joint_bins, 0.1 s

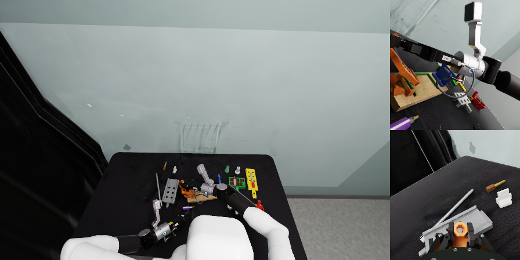R joints 50 16 -73 -62 68 8 21, 522 144 116, 34 90 -27, 83 -42 -37, 20. L joints -37 67 99 -108 -97 -32 -20, 342 86 98, 61 -78 -15, -50 -52 70, 53. Camera -79 65 1197, 70 2 -71, 5 -100 3

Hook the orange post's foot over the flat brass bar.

127 127 128 131 129 126 129 0 128 128 128 128 128 128 128 204
